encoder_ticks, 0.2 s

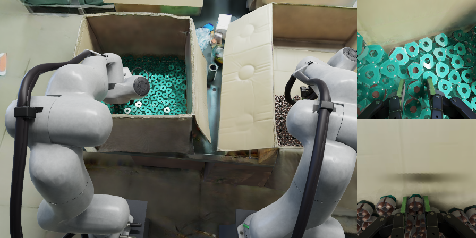R joints 2 34 -24 -107 20 137 -31, 592 -529 60, -1 0 -100, 0 -100 0, 29. L joints 2 19 -2 -134 81 148 -150, 546 371 65, 32 51 -80, 94 -25 21, 41. Camera -18 38 1163, 38 2 -92, 8 -100 1
2069,2439,1777,825,2272,3611,1694,29,2076,2259,2027,523,2974,3737,342,41

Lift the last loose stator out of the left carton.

2070,2436,1778,814,2275,3625,1690,0,2075,2259,2028,523,2975,3737,342,40
